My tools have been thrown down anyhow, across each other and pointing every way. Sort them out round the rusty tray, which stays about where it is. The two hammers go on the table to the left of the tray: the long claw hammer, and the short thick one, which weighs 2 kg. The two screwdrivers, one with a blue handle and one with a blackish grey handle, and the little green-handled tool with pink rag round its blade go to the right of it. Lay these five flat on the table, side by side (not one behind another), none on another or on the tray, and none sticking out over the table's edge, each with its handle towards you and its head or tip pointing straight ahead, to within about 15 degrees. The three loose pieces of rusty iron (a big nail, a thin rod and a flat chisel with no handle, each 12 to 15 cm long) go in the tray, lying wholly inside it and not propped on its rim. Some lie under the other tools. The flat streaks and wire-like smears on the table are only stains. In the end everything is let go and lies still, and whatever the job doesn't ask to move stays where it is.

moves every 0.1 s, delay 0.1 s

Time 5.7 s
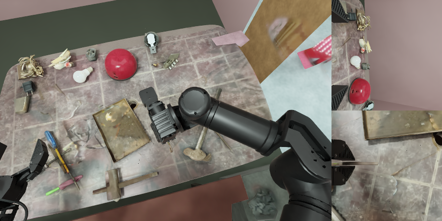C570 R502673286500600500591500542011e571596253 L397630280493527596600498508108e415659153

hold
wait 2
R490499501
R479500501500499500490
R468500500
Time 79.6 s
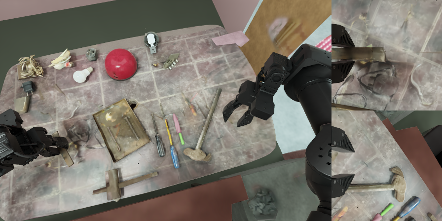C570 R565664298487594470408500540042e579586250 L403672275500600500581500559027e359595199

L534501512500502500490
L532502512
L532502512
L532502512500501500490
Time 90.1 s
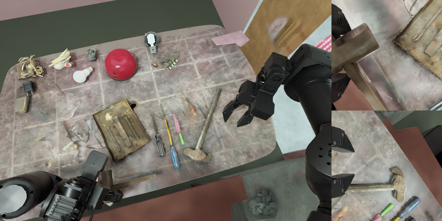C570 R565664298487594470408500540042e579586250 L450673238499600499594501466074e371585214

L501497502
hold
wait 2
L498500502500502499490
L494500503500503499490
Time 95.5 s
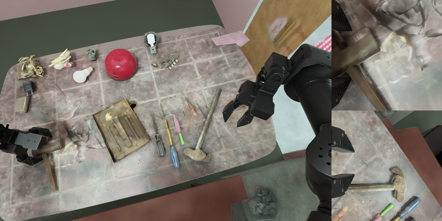C570 R565664298487594470408500540042e579586250 L377687278501600502478502402090e363583206

L495509493
L498507494
L498504496
L499502498
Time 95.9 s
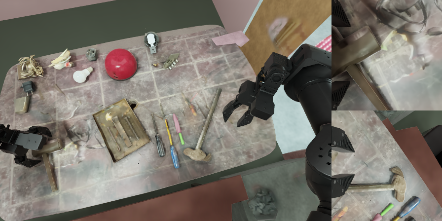C570 R565664298487594470408500540042e579586250 L376689277500600500478500402097e363584206

L499502499
hold
hold
hold
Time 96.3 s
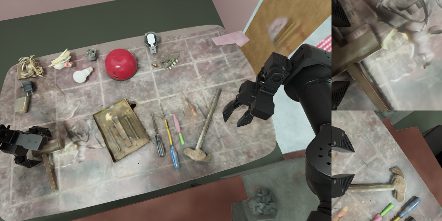C570 R565664298487594470408500540042e579585250 L375689277500600500478500402097e363583206

hold
R493503497 L500490500
R486506494 L500481500
R478507490 L499469502501500500510
R473509488 L499464501501500499510
R478506490 L500471502502499499508
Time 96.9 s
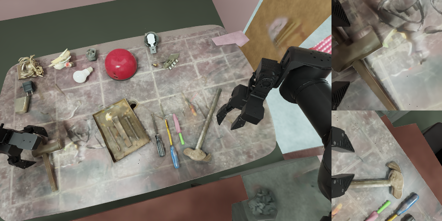C570 R559667295487595470409500541042e583582248 L375681276499600499477499403100e362580204

R478507489 L494475495
R473510488 L489473487
R473509487 L486474488
R478510489 L486478485
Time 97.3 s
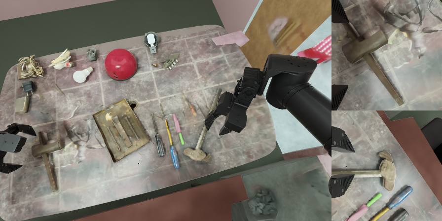C570 R548671291487595470408500540042e585579246 L372671273500600500478500402107e358576197

R481513491 L482480480e486502471
R483514491 L481481479e487504470
R490509493 L491487489
R496508496 L493488492
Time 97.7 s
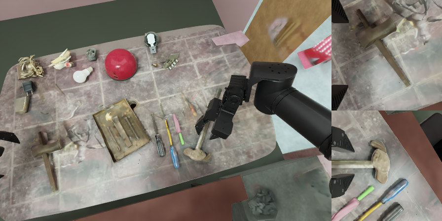C570 R541675288487595470408499540042e586579246 L365664264500600500479500402107e353576187

R498508498e501506499 L490488489
R499508498e501507499 L489488489
R498507498 L492490491
R498506499 L494492493
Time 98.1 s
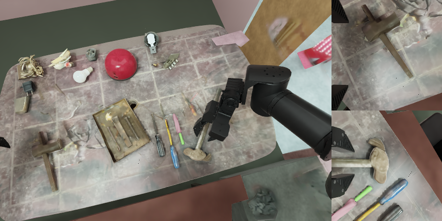C570 R540678287487595470408500540042e585581246 L361659260500600500478500402107e351576181

R499503499 L496495496
L497496497
L496496496
L496495496
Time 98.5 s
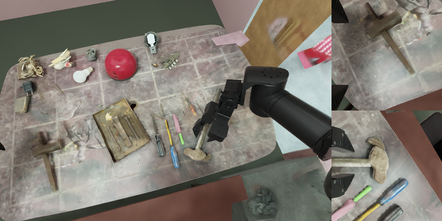C570 R539679287487594470408500540042e585582246 L359658258500600500478500402107e351576178

L496495496
L496495496
L497496497
L499497499
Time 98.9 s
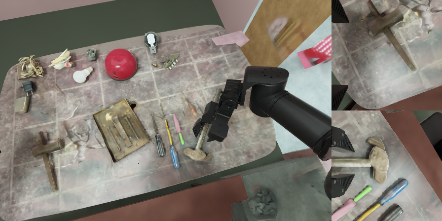C570 R539679287487594470408500540042e585582246 L357656256500600500478500402107e350577176

hold
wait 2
R500509501
R501518501
R502520499
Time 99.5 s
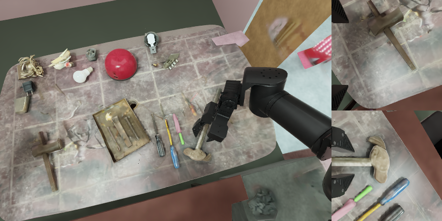C570 R539681287486595470408499540042e585582247 L357656256500600500478500402107e350577175

R501517499
R500512500
R500508500
R501504500500500500460
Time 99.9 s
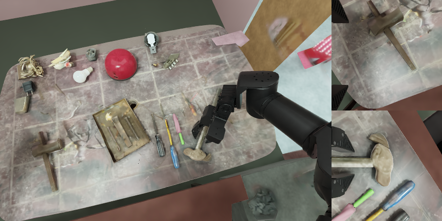C570 R539688287487594470408500540042e582585248 L357656256500600500478500402107e350577175

R501501500500500500460
R500500501500500500467
R500500501500500500481
R500500501500500500481
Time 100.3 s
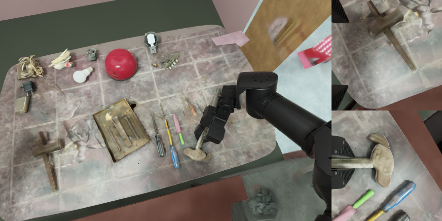C570 R540688287487594470408500540020e582585248 L357656256500600500478500402107e350577175

R500500501500500500481
R500491500
R500482500
R497470502
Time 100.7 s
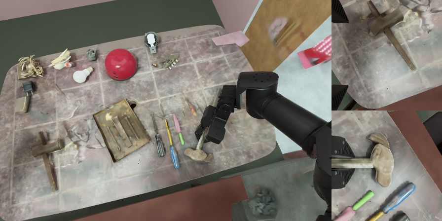C570 R541687286488594469408501540020e583585248 L357656256500600500478500402107e350577175

R496464503
R496462503e514491488
R497461503e514493488
R495468503
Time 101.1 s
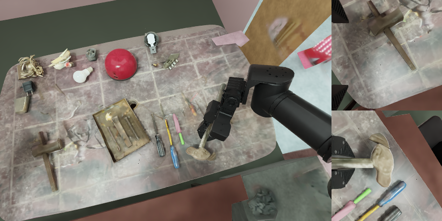C570 R541674286488594469408502540020e587581244 L357656256500600500478500402107e350577175

R495474503
R496485502
R496492503
R497496501
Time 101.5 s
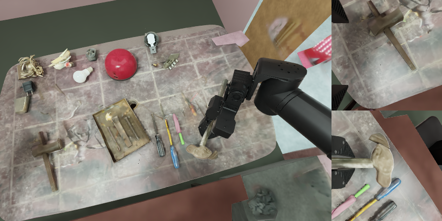C570 R540667286488594469408501540020e589579242 L357656256500600500478500402107e350577175

R497496501
R498496501
R498497502
R498498501
R499498501
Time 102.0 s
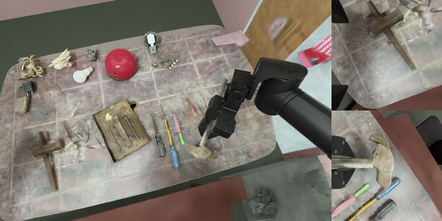C570 R540666287487594470408500540020e589579242 L357656256500600500478500402107e350577175

hold
hold
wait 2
R493500500500504499490
R486500501500507499490
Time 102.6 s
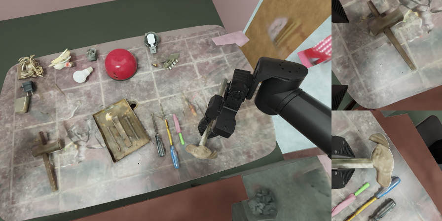C570 R539666287487594470409500541020e590579242 L357656256500600500478500402107e350577175

R476500499499511500490
R470500500498515499490
R466500499498517499490
R464500499498517499490
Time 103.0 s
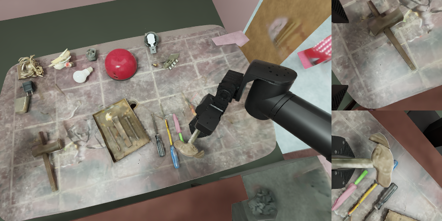C570 R529666288482594472419502559020e590578242 L357656256500600500478500402107e350577175

R479500497498509500490
R478500498499509500490
R471501501498516499490
R477499498499509500490e497503503
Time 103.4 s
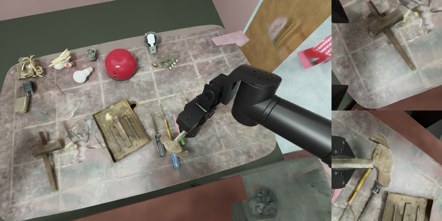C570 R518666288477594473433505574020e589577243 L357656256500600500478500402107e350577175

R478499499499509500490e496504504
R471501501498516500490
R477500498499509500490
R477500497499509500490
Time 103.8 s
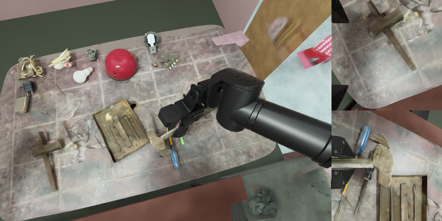C570 R508666288472593476447506585020e586577245 L357656256500600500478500402107e350577175

R471501501498516500490
R478499498499508500490
R478500498499508500490
R471502501498516499490
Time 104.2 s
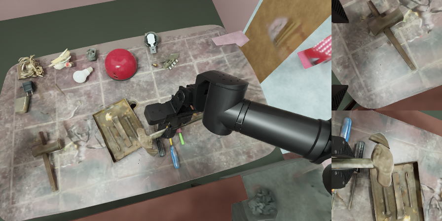C570 R498666289468592479463508592020e582576248 L357656256500600500478500402107e350577175

R477500498499509500490
R477499498499509500490e489508508
R471502502498516500490e483510511
R475500498499508501490
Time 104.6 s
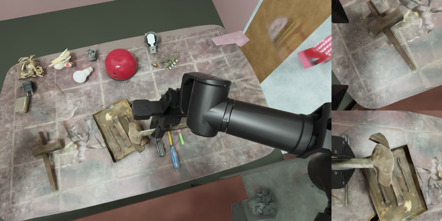C570 R488666289465592484483510598020e577577252 L357656256500600500478500402107e350577175

R477500499499509500490
R472501503499517499490
R477499500499509500490
R477499500499509501490
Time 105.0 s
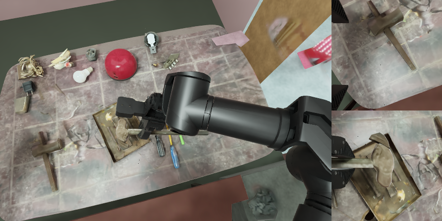C570 R477666289462592489500512599020e569579256 L357656256500600500478500402107e350577175

R471501503499516500490
R476499499499509500490
R476500500499510501490e482516506
R472502504499517500490e476521507
